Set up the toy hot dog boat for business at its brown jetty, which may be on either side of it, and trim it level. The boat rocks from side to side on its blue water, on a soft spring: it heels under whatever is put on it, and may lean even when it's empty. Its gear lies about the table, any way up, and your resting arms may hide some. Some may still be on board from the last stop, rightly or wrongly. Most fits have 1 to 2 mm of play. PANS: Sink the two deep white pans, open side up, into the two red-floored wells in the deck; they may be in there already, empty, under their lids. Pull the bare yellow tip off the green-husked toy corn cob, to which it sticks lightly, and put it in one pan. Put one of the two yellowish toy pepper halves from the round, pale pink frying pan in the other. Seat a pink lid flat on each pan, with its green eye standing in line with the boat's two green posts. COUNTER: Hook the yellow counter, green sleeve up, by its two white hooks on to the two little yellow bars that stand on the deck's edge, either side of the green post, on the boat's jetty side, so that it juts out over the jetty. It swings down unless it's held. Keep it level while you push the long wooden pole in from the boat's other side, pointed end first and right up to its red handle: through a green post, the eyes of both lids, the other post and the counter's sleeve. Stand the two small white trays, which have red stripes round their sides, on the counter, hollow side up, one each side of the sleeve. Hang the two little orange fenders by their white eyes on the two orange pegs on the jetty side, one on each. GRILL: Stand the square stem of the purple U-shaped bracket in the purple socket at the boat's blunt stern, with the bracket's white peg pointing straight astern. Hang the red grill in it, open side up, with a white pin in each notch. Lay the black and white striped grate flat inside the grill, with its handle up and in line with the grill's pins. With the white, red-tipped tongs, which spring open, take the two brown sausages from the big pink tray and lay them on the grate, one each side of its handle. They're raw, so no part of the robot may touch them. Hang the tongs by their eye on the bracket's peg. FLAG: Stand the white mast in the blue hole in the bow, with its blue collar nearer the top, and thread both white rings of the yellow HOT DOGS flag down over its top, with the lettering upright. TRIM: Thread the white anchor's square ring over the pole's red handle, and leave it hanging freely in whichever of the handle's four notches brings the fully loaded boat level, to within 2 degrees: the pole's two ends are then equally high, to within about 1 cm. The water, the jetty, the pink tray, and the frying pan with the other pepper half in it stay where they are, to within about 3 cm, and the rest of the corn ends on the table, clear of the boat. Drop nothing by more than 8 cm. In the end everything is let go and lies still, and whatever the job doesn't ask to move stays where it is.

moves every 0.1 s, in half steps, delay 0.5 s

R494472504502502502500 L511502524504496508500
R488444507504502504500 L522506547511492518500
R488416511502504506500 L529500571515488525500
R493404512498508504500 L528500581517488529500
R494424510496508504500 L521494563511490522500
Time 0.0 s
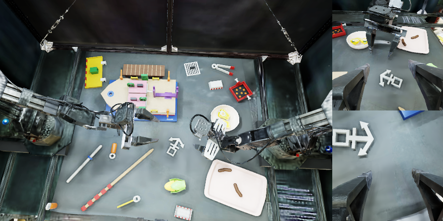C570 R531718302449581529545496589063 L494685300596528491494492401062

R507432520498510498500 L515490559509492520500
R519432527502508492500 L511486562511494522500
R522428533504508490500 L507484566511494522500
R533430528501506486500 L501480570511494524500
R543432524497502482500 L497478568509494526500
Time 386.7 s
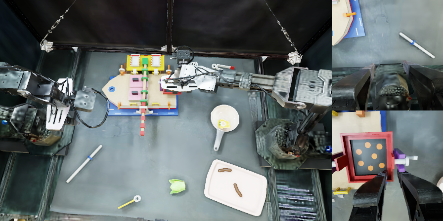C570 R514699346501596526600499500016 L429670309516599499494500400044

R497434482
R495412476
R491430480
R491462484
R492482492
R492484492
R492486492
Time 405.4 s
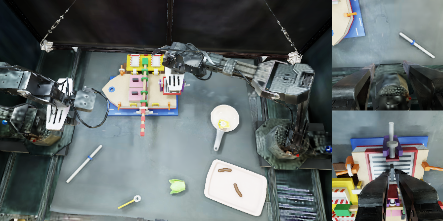C570 R506698352501600501499501400012 L429670309516599499494500400045

R500480500
R500462498
R502438496
R502414498
R500430498
R500456498
R500476496
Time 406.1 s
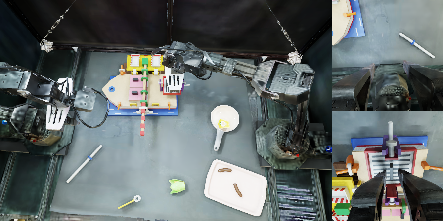C570 R506697352502600501499501400018 L429670309516599499494500400045

R500480496
R498482498
R500482498
R498484498
R500490498
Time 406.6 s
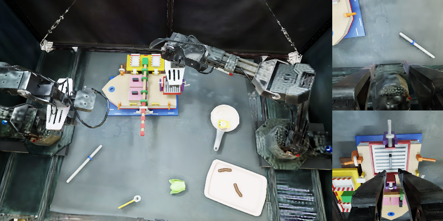C570 R506688352503600501499501400018 L429670309516599499494500400045

hold
hold
hold
hold
R517492523500504494500
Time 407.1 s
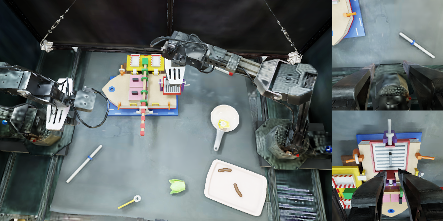C570 R506686352502600501499501400018 L429670309516599499494500400045

R534482544499508488500
R532488541499508488500
R540500548499510486500
R546506552499510482500
R548506550497508480500
R552526552497510480500
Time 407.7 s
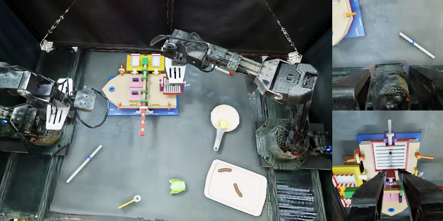C570 R507683353503600502498502400018 L429670309516599499494500400045

R554548548495510478500
R556562547495510478500
R541554530495508482500
R545558528495508482510
R552564532493508482510
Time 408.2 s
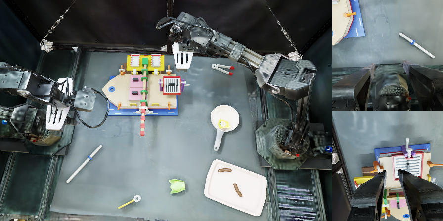C570 R516679363512599501491502400018 L429670309516599499494500400045

R556570535493508480506
R564572539493510478508
R568572537493510478507
R567570531493508480500
R569568529491508480508
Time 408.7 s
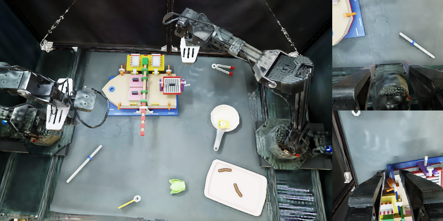C570 R525685371521598499485503401024 L429670309516599499494500400045

R573568527491508478507
R573568525491508478500
R577564524491508480507
R575560521491508482507
R565552517491506484500
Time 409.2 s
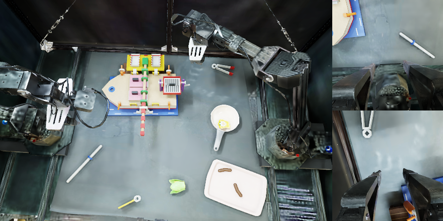C570 R538695379531595495478502403035 L429670309516599499494500400045

R557546511491506484508
R548544504491504486508
R544542500491502486500
R540538498491502488500
R534536496492502490500
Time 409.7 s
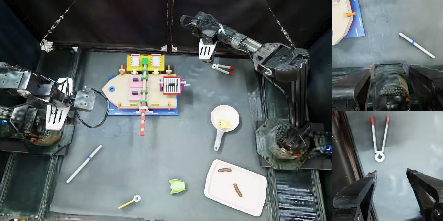C570 R552704385540591490472502404046 L429670309516599499494500400045

R530532497494502490500
R528530497494502490500
R526530497494500490500
R526528495494500492500
R524530495492502492500
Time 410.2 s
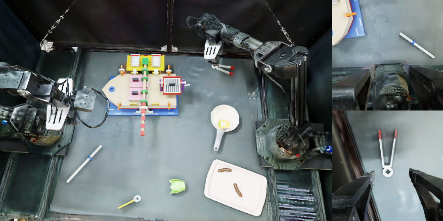C570 R559709388545588486469501405053 L429670309516599499494500400045

R524528495492502492500
R520526495494500492500
R516522493494500494500
R512522491494500494500
R512522491494500494500
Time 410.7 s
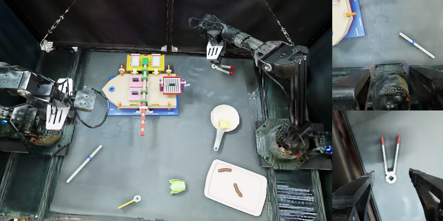C570 R562711388546587485468501405053 L429670309516599499494500400045

R512520493494500494500
R512520493494500494500
R512514493496500494500
R508508496
R504504498
hold
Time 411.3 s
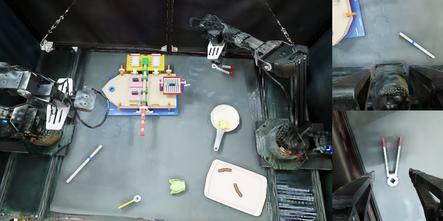C570 R564712388547587484467500406053 L429670309516599499494500400045

hold
hold
hold
R506512498500502502500
R512524493500506500500
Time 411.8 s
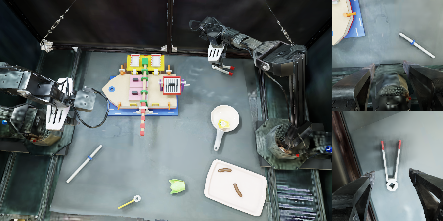C570 R565714388549585482467499406053 L429670309516599499494500400045

R516534493500506502500
R516534493
R512526495
R508520498
R508518498
R508518496
R506516498
R506514500
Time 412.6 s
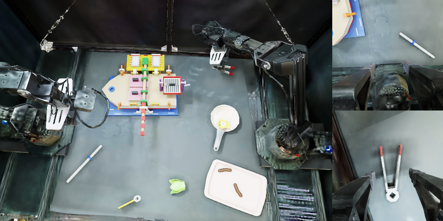C570 R568719386549585480465498406053 L429670309516599499494500400045

R504510500
R504510500
R504510498
R504510498
R502508500
